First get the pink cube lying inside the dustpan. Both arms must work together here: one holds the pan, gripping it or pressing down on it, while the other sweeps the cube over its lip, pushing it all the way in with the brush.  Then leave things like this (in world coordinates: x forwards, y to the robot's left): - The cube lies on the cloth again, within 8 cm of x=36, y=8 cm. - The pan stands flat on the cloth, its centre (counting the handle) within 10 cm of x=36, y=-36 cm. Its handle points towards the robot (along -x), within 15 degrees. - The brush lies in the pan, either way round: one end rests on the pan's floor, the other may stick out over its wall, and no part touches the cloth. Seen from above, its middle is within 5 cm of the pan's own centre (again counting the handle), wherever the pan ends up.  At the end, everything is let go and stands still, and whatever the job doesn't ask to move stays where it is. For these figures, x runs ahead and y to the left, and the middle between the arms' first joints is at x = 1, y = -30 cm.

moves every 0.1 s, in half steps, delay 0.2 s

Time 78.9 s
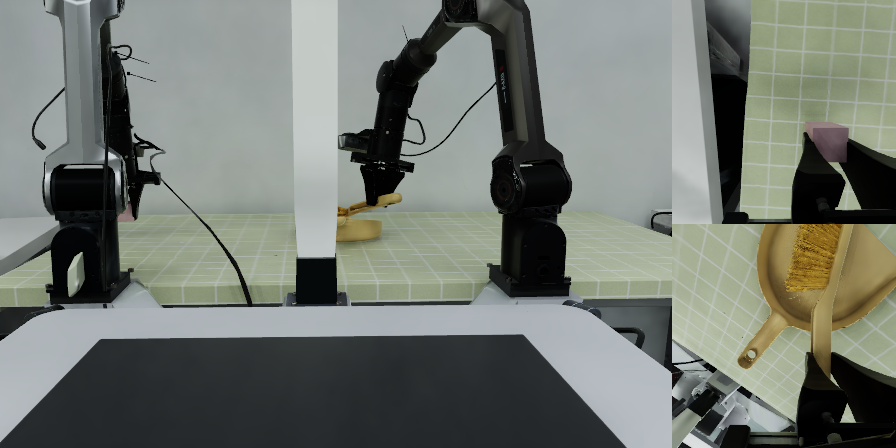C511 R519541517485598489578518560022 L398550527497595531599500511027

R490498502 L503508500
R492498503 L503508500
R492498503 L503508500
R492498503 L504508499
R492496503 L503506500
R493496501 L503506500
R493498501 L504506499
R496498501 L504506499
R496498501 L504506499
R494498500 L504506499
R494498500 L504506499
R494498500 L503506500
R494498500 L503506500
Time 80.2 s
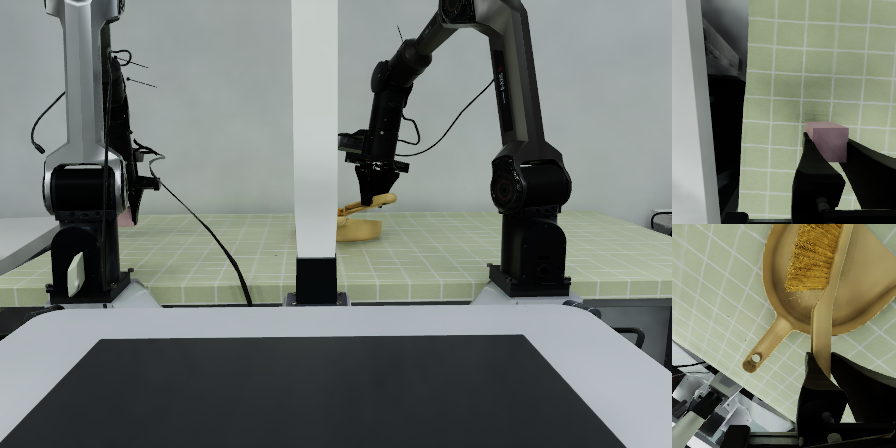C511 R517541517485598489578518560022 L398552527497595531599500511027

R496498501
R496498501
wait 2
R500506497 L500510500
R503512494 L500518500
R506516491 L500522500
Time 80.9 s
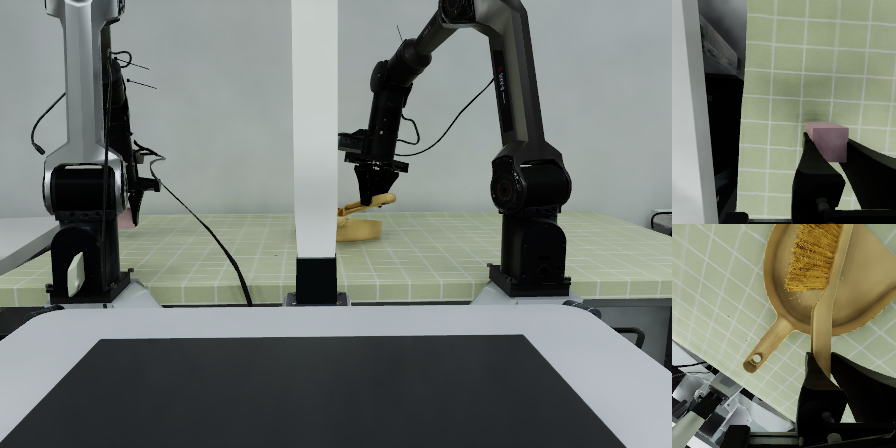C511 R517541517485598489578518560022 L398553527498595531599499511027

R504514493 L500514500
R503512497 L500512500
R501510499 L501512501
R501512499 L501516501
R501514499 L500518500
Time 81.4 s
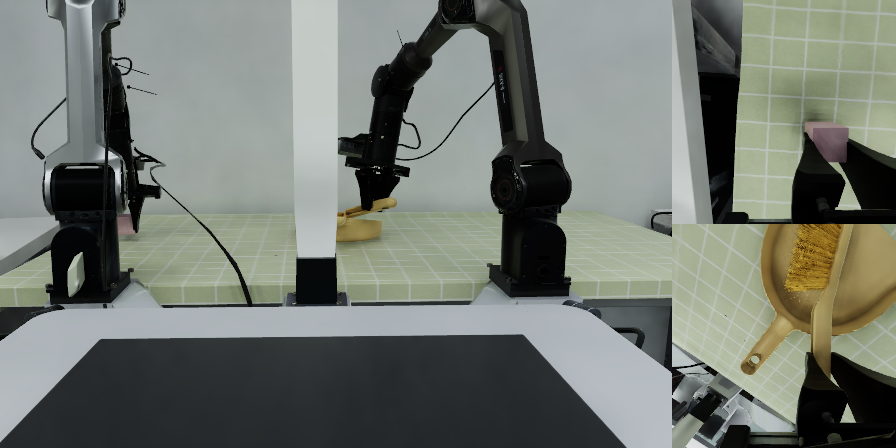C511 R517543517485598489579519559022 L398556527498595531599499511027

R501512499 L500512500
R501510499 L500506500
R503508497
R503506497
R501504499
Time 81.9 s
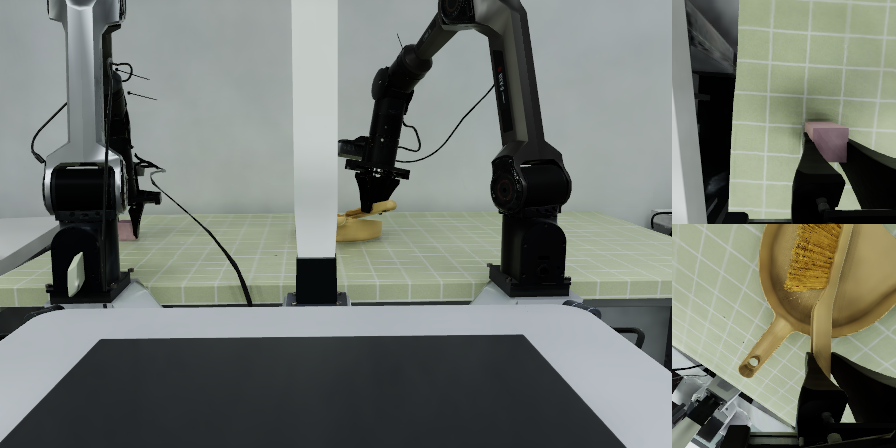C511 R517544517485598490579518559022 L398558527498595531599499511027

hold
hold
hold
hold
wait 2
R501502499500500500524 L500500500499500501539
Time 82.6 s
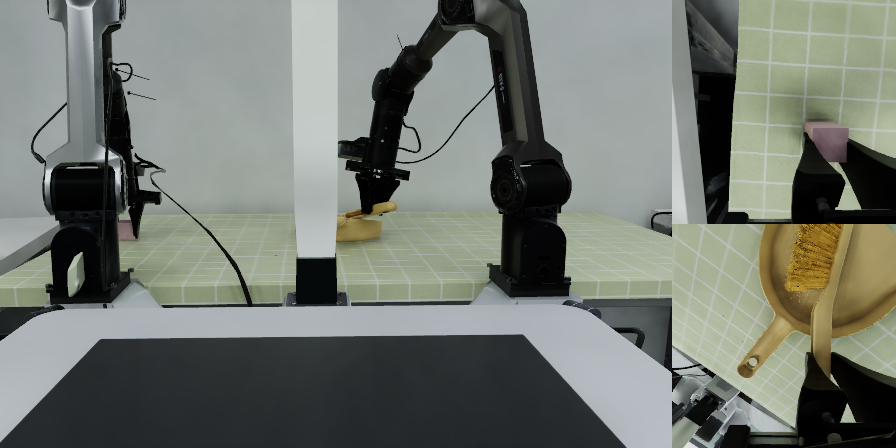C511 R517545516485598490578518560022 L398558527498595531599499511027

R501502499500500500524 L499500501499500501539
R501502499499500499515 L499500501499500501527
L499498501500500500507
hold
hold
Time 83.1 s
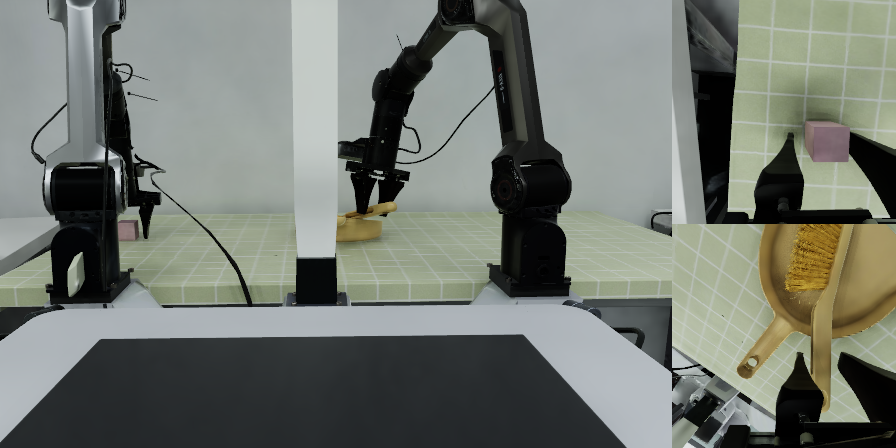C511 R517545516485598490578518560045 L398559526498595530599499512065

hold
R501482499 L500482500
R500466500 L500466497
R516440498506500503500 L500436492
R534418497511500506500 L498412490
R551418494517500508500 L498406490
R568434491518500510500 L497412489
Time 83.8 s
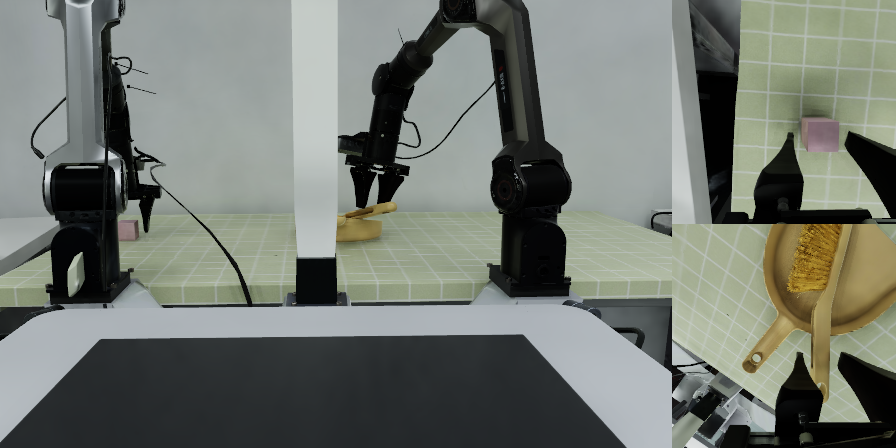C511 R518538516483598492578519560046 L399552525498595530599498511065

R558458490514500506500 L496434490
R542472491511500506500 L494452492
R521484496507500504500 L494470494
R511490497 L494482497
R504492501 L496486499
